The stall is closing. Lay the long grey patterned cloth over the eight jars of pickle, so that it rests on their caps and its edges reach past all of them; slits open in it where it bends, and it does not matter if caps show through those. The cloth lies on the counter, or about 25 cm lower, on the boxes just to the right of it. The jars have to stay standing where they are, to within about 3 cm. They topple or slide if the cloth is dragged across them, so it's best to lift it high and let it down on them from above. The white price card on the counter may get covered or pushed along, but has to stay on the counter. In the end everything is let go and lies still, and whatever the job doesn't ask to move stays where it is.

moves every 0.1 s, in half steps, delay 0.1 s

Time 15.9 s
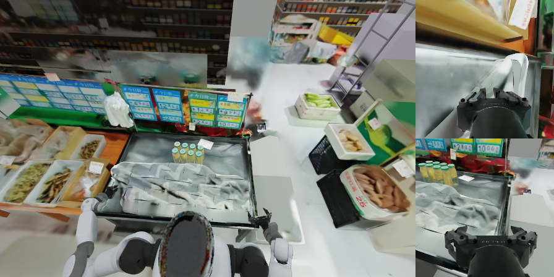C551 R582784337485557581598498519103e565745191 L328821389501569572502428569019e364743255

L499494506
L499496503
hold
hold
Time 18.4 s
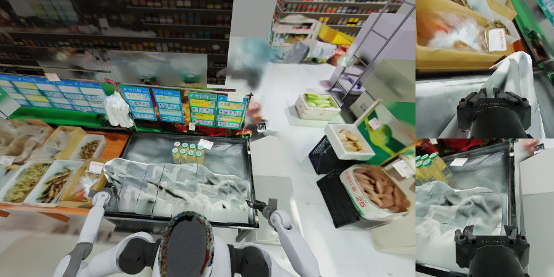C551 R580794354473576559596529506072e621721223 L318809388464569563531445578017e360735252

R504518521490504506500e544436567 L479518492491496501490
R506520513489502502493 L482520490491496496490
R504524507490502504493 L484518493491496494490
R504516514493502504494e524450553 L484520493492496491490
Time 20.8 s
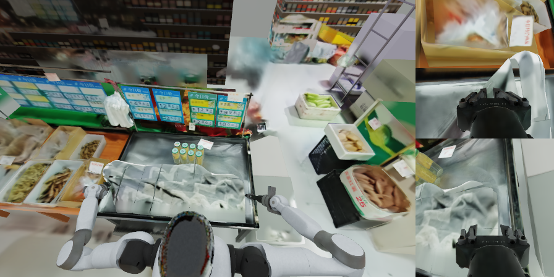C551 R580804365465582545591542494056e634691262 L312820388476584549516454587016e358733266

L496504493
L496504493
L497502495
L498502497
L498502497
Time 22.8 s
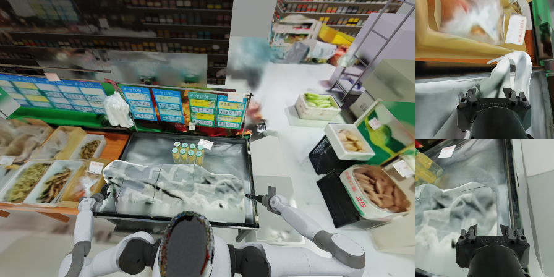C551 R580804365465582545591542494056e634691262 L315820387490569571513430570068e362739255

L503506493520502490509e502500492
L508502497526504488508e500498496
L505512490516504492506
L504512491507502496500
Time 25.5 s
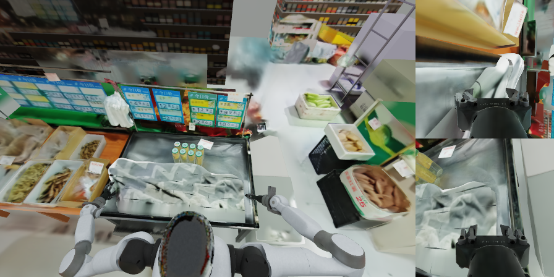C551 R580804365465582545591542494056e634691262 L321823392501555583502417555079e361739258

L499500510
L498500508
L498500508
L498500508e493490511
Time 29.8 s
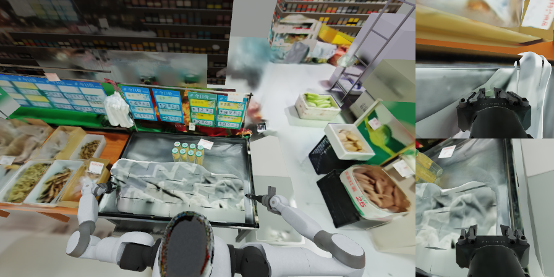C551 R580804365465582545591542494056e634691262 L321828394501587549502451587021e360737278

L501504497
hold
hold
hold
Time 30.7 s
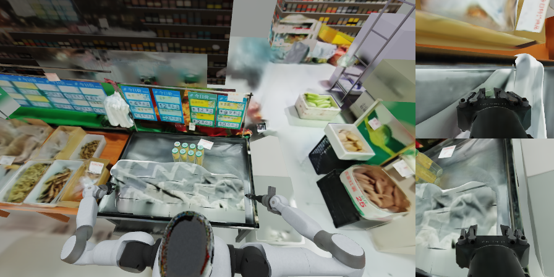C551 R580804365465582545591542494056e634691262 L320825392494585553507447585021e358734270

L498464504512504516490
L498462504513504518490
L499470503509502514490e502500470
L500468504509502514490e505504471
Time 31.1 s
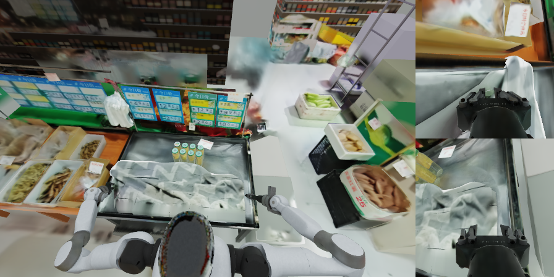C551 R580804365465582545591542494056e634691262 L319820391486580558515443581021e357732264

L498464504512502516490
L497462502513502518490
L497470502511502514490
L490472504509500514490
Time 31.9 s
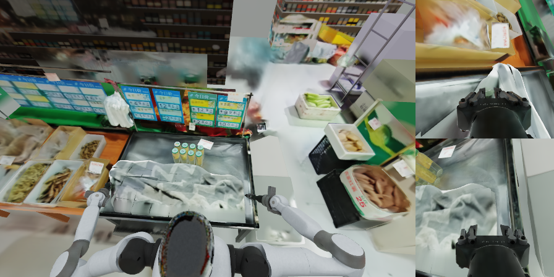C551 R580804365465582545591542494056e634691262 L317812390472570566528440575021e358732254

L472490497499496510490
L466492495497496511490
L471496495496496509490
L475500497496496505490
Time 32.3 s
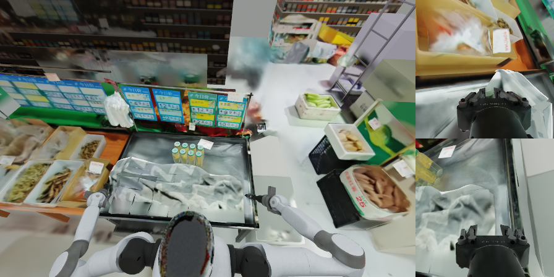C551 R580804365465582545591542494056e634691262 L313812388467569564530443577021e358731254

L477504498496496500490
L478504499495496496490
L478504499496494498490
L477502501497494499490
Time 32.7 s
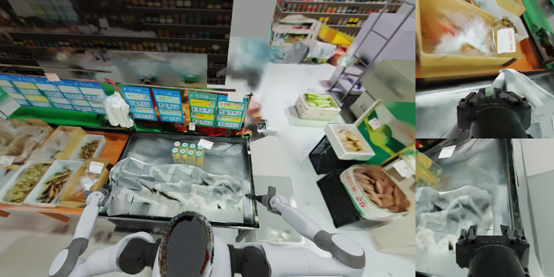C551 R580804365465582545591542494056e634691262 L311814387467572561529447579021e357730256

L479502501497496499490
L478496502
L485498502499496498490
L488500503
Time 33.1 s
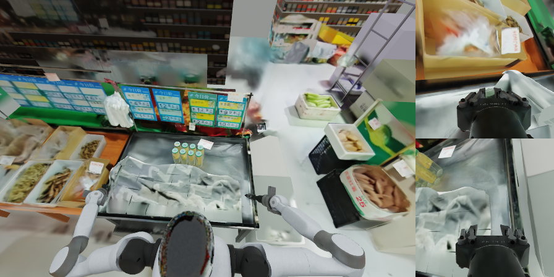C551 R580804365465582545591542494056e634691262 L309816386467575558526449582021e357730259

L489500505499496498490
L489500505499496498490
L487498506499498498490
L486500504499498498490
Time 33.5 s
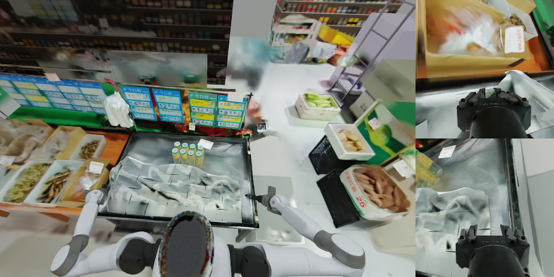C551 R580804365465582545591542494056e634691262 L309818386468577556525450583021e357730260

L484498505497496499490
L484498505
L484498505499496498490
L485502502
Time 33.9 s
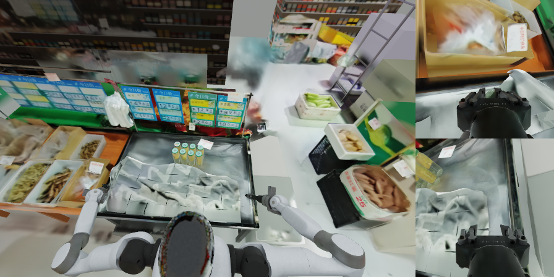C551 R580804365465582545591542494056e634691262 L309820386469579554524451584021e357730262

L482498502
L482494502
L482492502
L482492502
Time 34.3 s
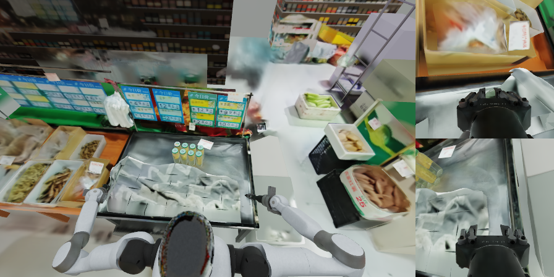C551 R580804365465582545591542494056e634691262 L309821386470579553523452585021e357730263

L482492502
L482492502
L482492502
L482492502
L484490501
L484490501
L484492501
L484492501
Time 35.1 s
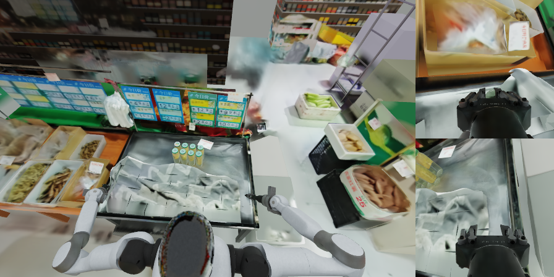C551 R580804365465582545591542494056e634691262 L309821386470579553523452584021e357730263

L484492501
L484492501
R494510506 L487492501
R490520511 L489492502
R488526510 L491490501
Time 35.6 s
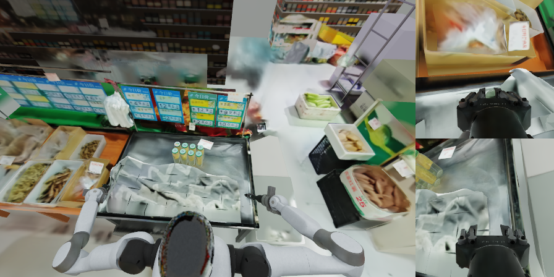C551 R579805366465582546591542493056e633690265 L309821387470579553523452584021e357730263

R489526509 L494490502
R491520508 L496492500
R491520508 L497492499
R490522511 L498492501
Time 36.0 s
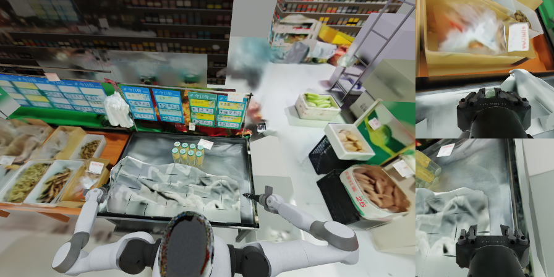C551 R577810369465582545591542493056e632687275 L309820386469579553522452585021e357730263

R489524512 L501492502
R489526512 L502492503
R491520508 L503494505
R491520508498500501495 L502494506
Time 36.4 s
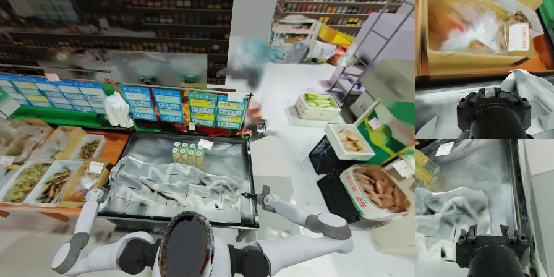C551 R575814371465582545591542494056e631687282 L309820386469579553522452585021e357730262

R489520512499500503495 L499494506
R488524515 L499492506
R489526512 L499492506
R491520508 L499494506
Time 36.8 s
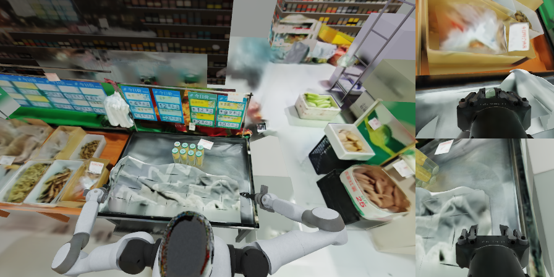C551 R573818373464582545590543493052e629688289 L309820386469579553522452585021e357730262

R491518508 L499496503
R490520511
R488520510
R489520509
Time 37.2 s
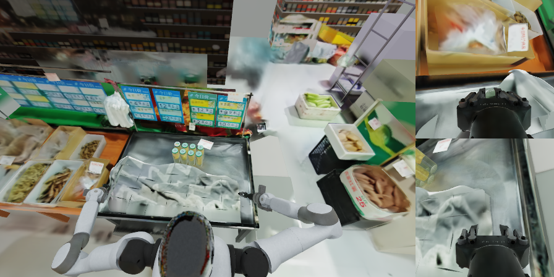C551 R571822375464582545590543493052e627689294 L309819386469579553522451585021e357730262

R494512506
R493510504
R490512504
R488514503
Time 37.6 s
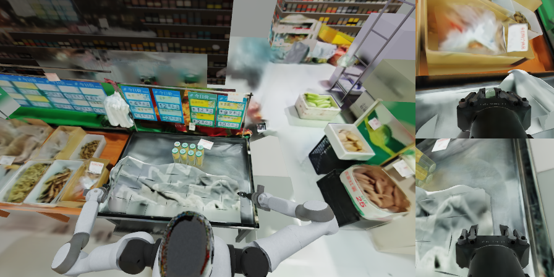C551 R569824376464582545590543494052e626691297 L309819386469579553522451585021e357730262

R492512503
R492506503499500498494
R491504501500500500494
R487502501500500500495
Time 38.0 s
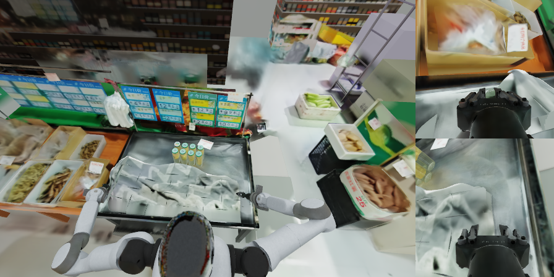C551 R567826377465582545590542493049e625692300 L309819386469579553522451585021e357730262

R486502497
R486500500
R493502497500500500485
R501504497500500500486
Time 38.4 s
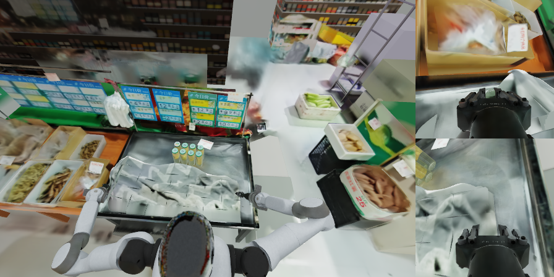C551 R566826377465582545590542493044e624692301 L309819386469579553522451585021e357730262

R504506495500500500489
R507506496500500500484
R511506498500500500486
R512508497500500500490
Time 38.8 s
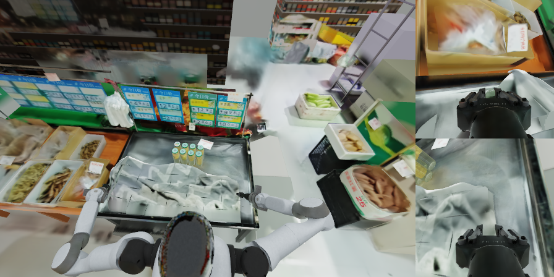C551 R566827377465582545590542494026e624692301 L309819386469579553522451585021e357730262

R513508494500500500488
R511508495498500501490e497496507
R508506497498500501483e495494508
R509504499501500497487
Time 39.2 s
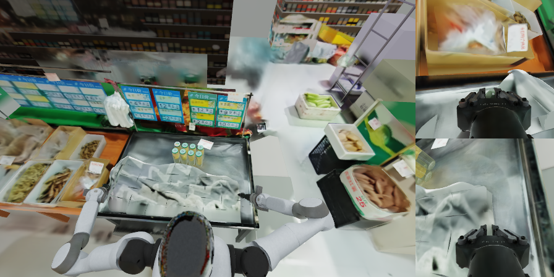C551 R567828376464582545590543494011e624693301 L309819386469579553522451585021e357730262

R507500500501502497491
R504500500499502498491
R504500500500500500491
R504500500
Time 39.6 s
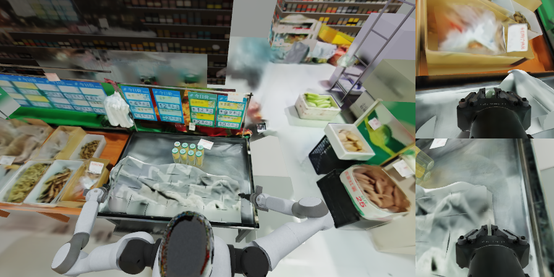C551 R568828376464582545590543494009e624692302 L309819386469579553522451585021e357730262

R504500500
hold
hold
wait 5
R503488501500500496491 L506498498499500498490
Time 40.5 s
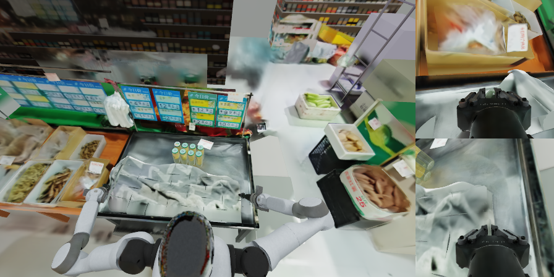C551 R568828376464582545590543494009e624692301 L309819386469579553522451585021e357730262

R504478500499500491491 L512496500
R500468500500500493491 L514494500
R496468498498500494491 L516494499
R496478498 L513498499501500497490
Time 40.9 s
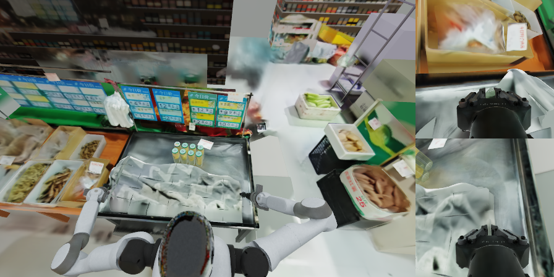C551 R570824377469584545592538493009e625689300 L311818386469579553522452585021e357730261

R494478499500498496491 L513498499
R497476495500498493491 L518498498
R496468498500500493491 L521496499
R495468496498500494491 L522496501501502497490
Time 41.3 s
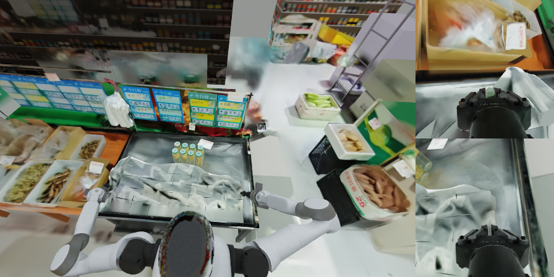C551 R571820377474586545594533493009e625686298 L313817386469579553521451585021e357730260

R493478497 L516498499
R493478497500498496491 L516498499
R497476495498498494491 L521500499
R493468497500498493491 L523498499500500496490
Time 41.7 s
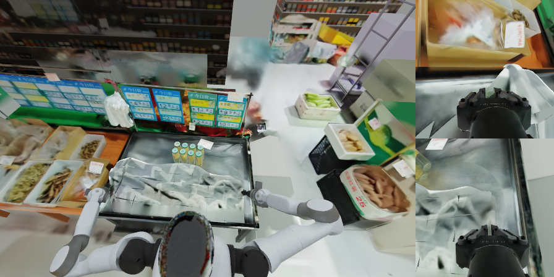C551 R572815377478587544596528493009e626683296 L315816386470579553521451585021e357730259

R496468498500500493491 L523496499
R492478495 L515496502
R495478496500498496491 L517498501
R500476496497498492491 L521498499
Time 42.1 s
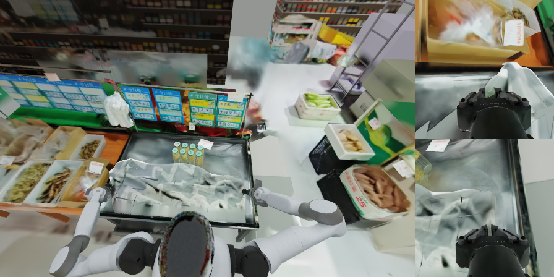C551 R572809376483588544597523493009e626679293 L317815386471579553520451585021e357730258

R497468499500498493491e505492485 L526498500501502497490
R497468499500498493491e505494485 L524496501
R493478500 L517498501
R498478501501500497491 L522496501501502497490
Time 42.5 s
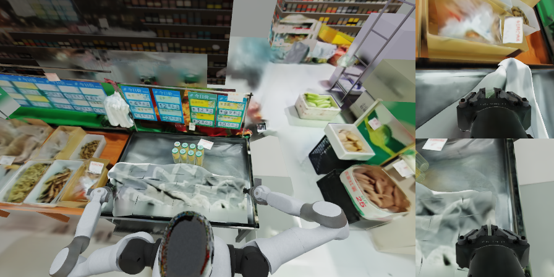C551 R574805376487589543598518493009e627678291 L320815385471580553520450585021e357730257

R510480496500500496491 L529498498
R514478496500498496491 L535496499501502494490
R514480496500498496491 L535496499
R517486497 L535496499
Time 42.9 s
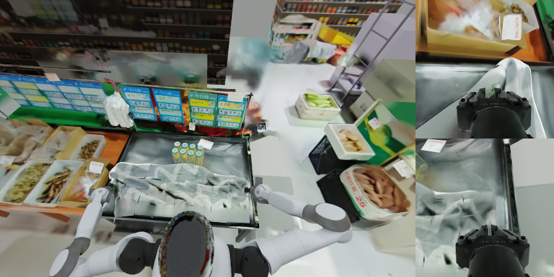C551 R577801376490590543599514493009e627676288 L324814385473580554519450584021e358731256

R519492497 L537498498501502497490
R524496497499500498491 L538500500
R527496497 L537500498500502496490
R516496499 L528500499
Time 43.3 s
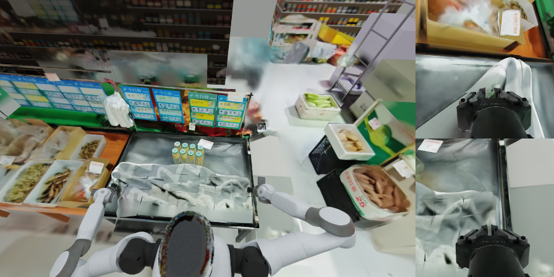C551 R581800375492590542599513493009e628676284 L330813385474580554518449584021e358731254

R516498499 L526500500
R521496499 L528500499501500497490
R528498499 L537500498
R528498499502500499491 L537500498500502496490
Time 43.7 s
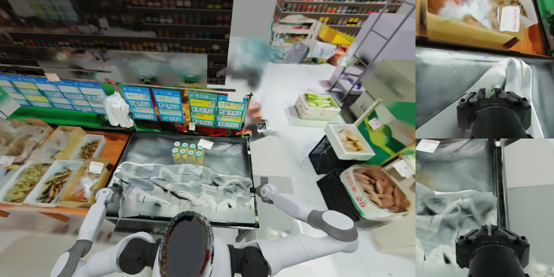C551 R587799375492590542599513493009e630677280 L335813384475580554517449584021e359732254

R519498500 L528500499
R516498499 L525500498
R521498499 L528500499501502497490
R528500499 L535500499
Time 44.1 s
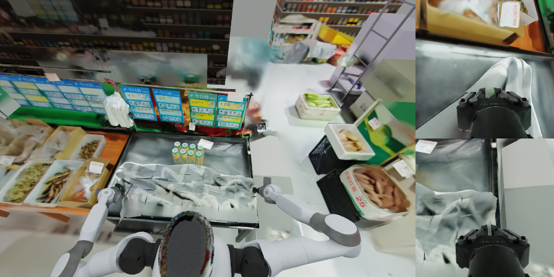C551 R591799374492590543599512493009e631678277 L339813384477581554517448584021e359732253

R529500498499500498491 L534502498501502497490
R519500500 L525502498
R514504500 L519502497
R519510500 L519502497501500497490
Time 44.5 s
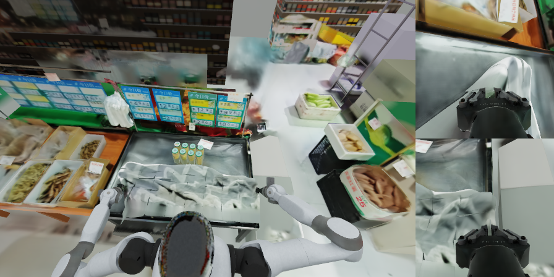C551 R596799374493590543599511493009e631679275 L343813384478581555517448584021e360733252

R527514497 L525502498
R526516496e497492507 L523502499
R517512497e496488509 L519502500
R513512499 L513502501
